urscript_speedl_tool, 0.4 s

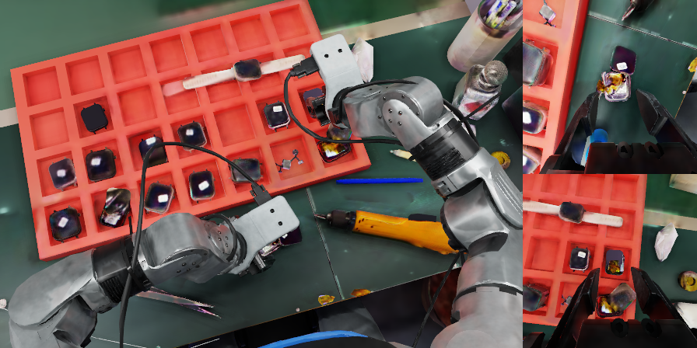R 95 648 322, -21 83 51, 92 0 39, 42. L -5 694 106, 35 92 19, 52 -2 -86, 50. Camera 716, 0 96 30, 100 0 0

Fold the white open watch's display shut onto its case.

speedl(in_tool([-0.025, -0.027, -0.038, 0.21, 0.05, -0.25]), a=5) # right
rq_move(128) # right
speedl(in_tool([-0.001, -0.001, 0.012, 0.00, 0.00, 0.00]), a=5) # left
rq_move(98) # left
